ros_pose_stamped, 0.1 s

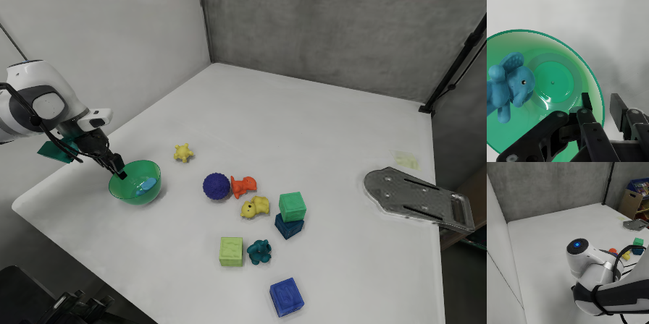R 500 310 70, -1 -22 -98, 0 98 -22, 26. Camera 294 -259 584, 60 34 -73, 45 -89 -4
pose: {position: {x: 0.4995, y: 0.3105, z: 0.0702}, orientation: {x: -0.001, y: -0.994, z: 0.108, w: 0.006}}
gripper: {position: 0.0262}

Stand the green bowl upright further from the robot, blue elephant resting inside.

pose: {position: {x: 0.5045, y: 0.3096, z: 0.0674}, orientation: {x: -0.002, y: -0.994, z: 0.112, w: 0.004}}
gripper: {position: 0.0264}
